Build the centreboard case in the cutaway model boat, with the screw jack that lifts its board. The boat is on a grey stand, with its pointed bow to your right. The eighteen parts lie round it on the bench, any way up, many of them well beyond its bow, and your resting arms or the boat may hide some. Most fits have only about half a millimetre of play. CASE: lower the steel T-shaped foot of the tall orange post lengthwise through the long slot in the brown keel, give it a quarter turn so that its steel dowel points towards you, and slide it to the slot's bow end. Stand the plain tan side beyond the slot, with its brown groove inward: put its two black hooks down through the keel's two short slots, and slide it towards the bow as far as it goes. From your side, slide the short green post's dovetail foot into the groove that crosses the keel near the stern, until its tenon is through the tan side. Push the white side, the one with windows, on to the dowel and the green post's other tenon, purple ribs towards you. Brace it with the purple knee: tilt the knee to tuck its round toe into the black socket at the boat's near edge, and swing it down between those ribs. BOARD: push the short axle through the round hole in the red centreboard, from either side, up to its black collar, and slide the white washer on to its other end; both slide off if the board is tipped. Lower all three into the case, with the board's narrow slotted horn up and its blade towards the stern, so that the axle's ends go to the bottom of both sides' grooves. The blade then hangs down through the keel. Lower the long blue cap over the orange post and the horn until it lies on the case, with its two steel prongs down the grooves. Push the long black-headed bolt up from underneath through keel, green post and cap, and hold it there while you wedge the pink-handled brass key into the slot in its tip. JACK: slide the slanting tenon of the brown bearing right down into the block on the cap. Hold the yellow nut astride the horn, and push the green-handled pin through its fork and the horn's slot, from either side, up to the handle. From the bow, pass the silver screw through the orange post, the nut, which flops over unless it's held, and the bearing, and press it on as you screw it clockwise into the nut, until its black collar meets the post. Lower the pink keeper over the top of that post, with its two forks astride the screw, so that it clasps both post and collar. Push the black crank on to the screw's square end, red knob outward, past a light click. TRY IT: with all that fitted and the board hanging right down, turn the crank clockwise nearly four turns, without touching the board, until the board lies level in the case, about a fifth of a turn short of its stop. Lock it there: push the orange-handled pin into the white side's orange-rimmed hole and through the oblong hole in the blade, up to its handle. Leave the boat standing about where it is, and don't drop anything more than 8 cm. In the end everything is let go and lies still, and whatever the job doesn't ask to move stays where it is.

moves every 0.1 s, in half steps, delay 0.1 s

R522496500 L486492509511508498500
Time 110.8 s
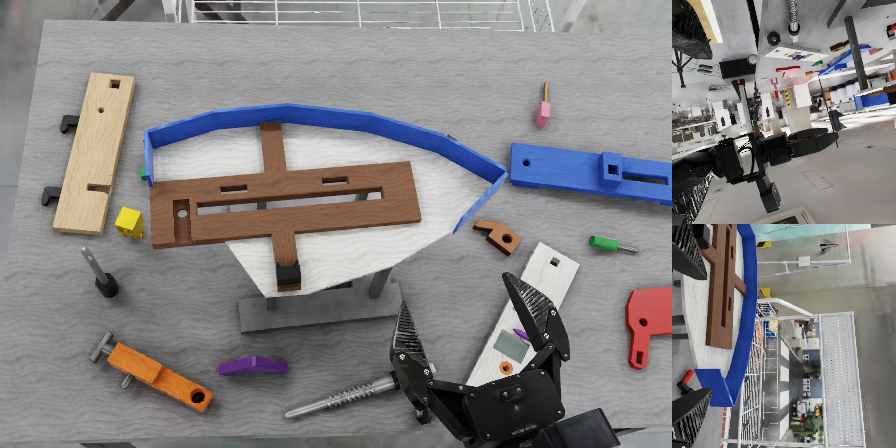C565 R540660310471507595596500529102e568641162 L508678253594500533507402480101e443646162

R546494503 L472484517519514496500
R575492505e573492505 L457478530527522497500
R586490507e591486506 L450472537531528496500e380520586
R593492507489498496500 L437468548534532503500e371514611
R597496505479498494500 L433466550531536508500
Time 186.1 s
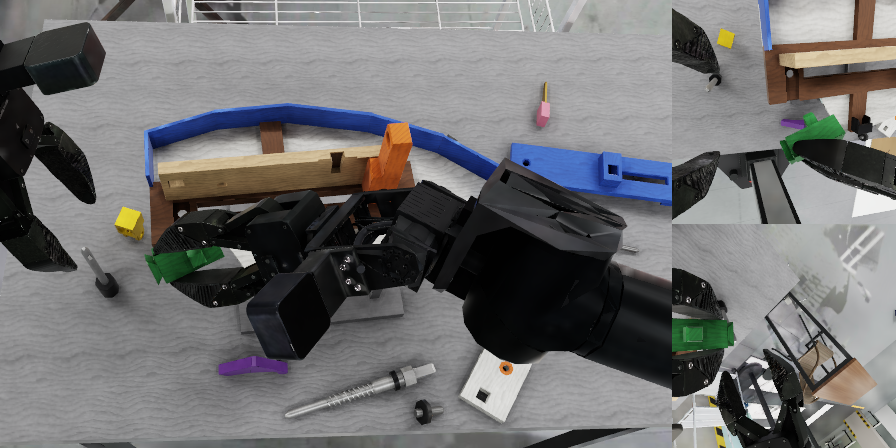C565 R473662307420560509457433561030e604622265 L454671315537589472499470405080e394598259

R502514500537468461490
R504514501537472459490 Le498488502
R502512498537472459490 Le498488502
R503508496537476461490e456478534
R505510497539478461490e455482530
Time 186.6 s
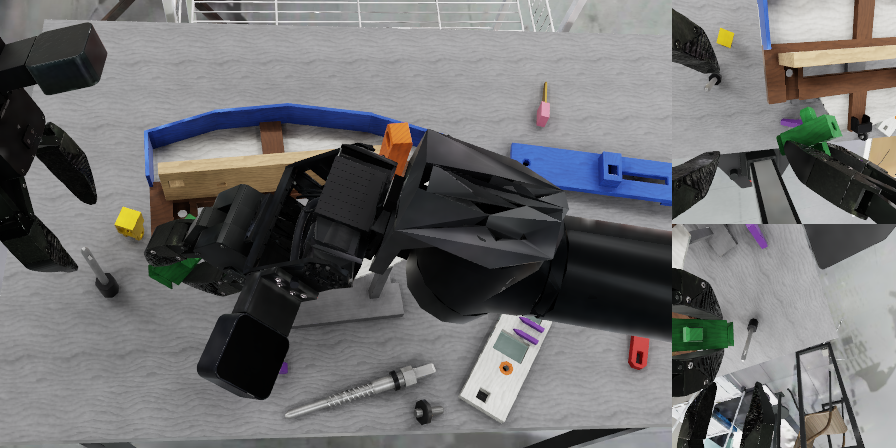C565 R474665308445582515421443523030e594613277 L454671315537589472499470405080e394597260

R502510492538482463490
R503508495536486464490
R506508493535488466490
R505506495537490469490
R506506493537492471490
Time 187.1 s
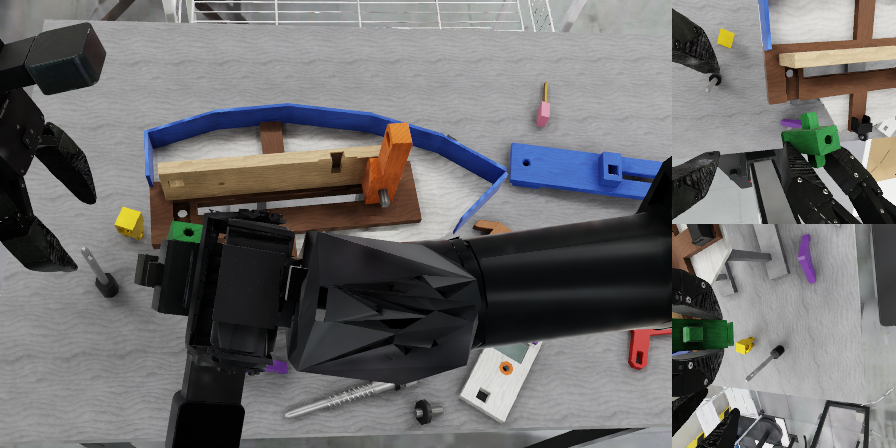C565 R476667308470587539405469495030e581608284 L454671315537589472499470405080e394597259

R506506493536494473490
R507508493533498476490
R506508491533498478490
R504514509526500481490
R501522527521500486490
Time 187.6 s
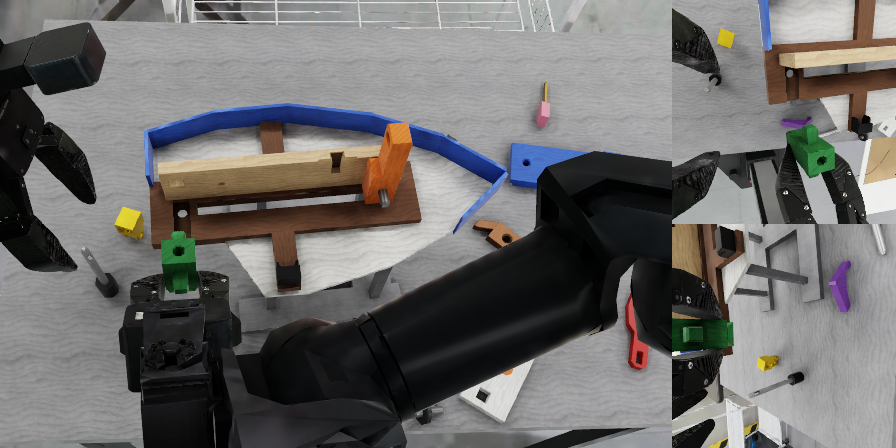C565 R477668307487576564401495486030e568606287 L454671315537589472499470405080e394597259

R502522539512502492490
R501522535
R500512522
R503504507
hold
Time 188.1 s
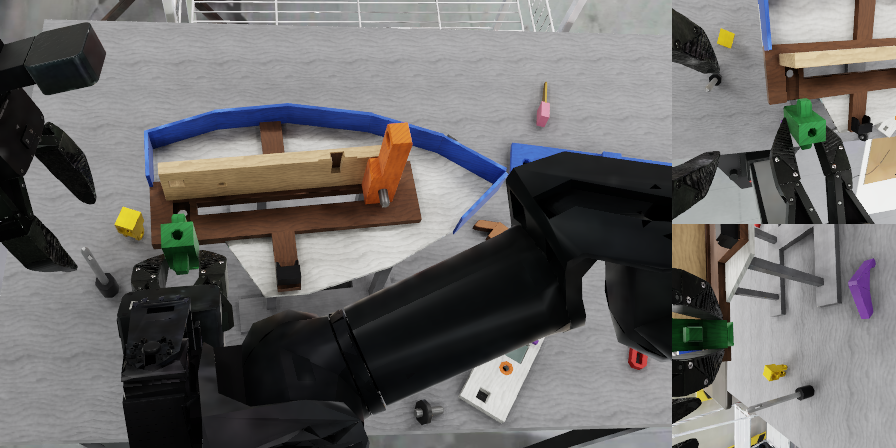C565 R477672314491571570401500487030e564607287 L454671315537589472499470405080e394597259

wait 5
R500502498
R500502498498500502490
R500502502
R498500508
R498498512
R497498514
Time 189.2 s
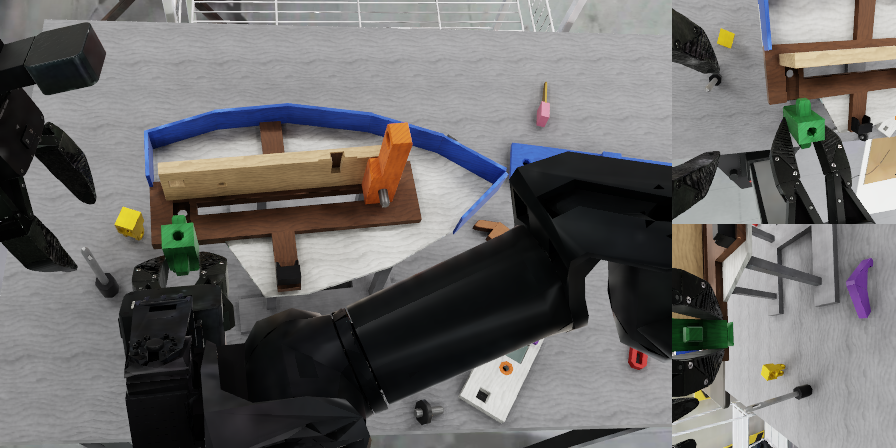C565 R477672314490572569401500486030e564607287 L454671315537589472499470405080e394597259

R497498516
R497498516
R498496512
R500496510
R500494510
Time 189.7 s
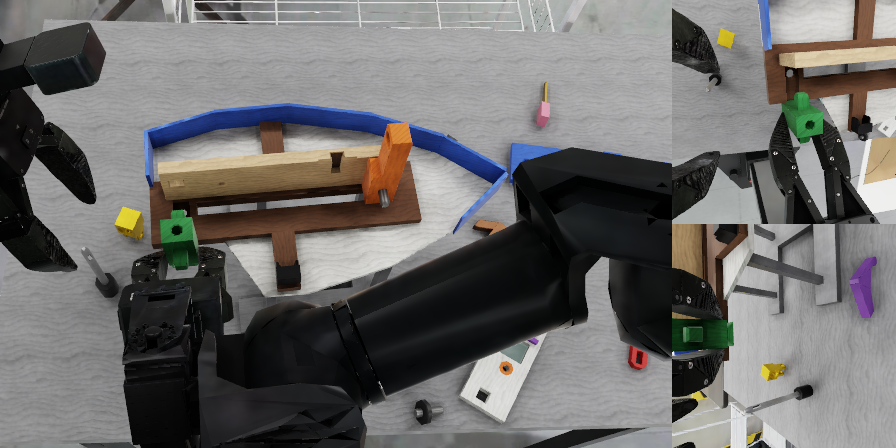C565 R476673315490573568401500486030e564606287 L454671315537589472499470405080e394597259

R500494510
R500494510
R500494510
R500494510
R500494510
R500494510
R500494510
R500494510
R500494510
R500494510
R499496506
R500496502
R500498500
R501498496
R502500492500500500490
R500502490
R499502494
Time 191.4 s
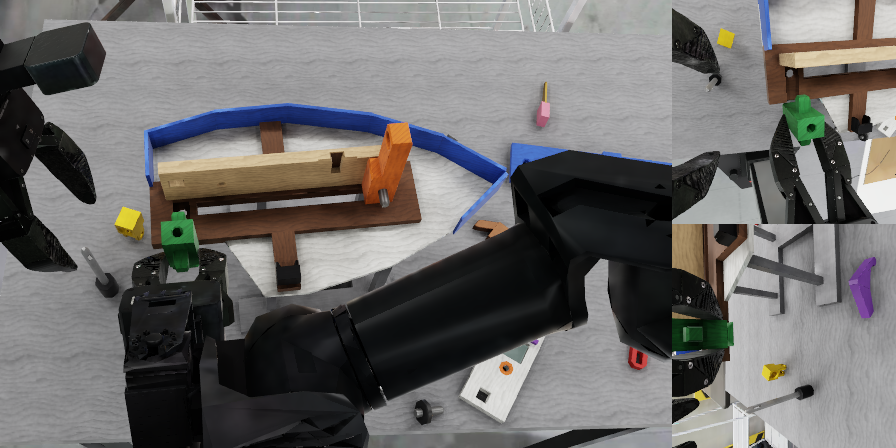C565 R477673314490572569401500486030e564607287 L454671315537589472499470405080e394597259

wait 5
R500498500
R500494500
R499494504
R498496510
R498498512
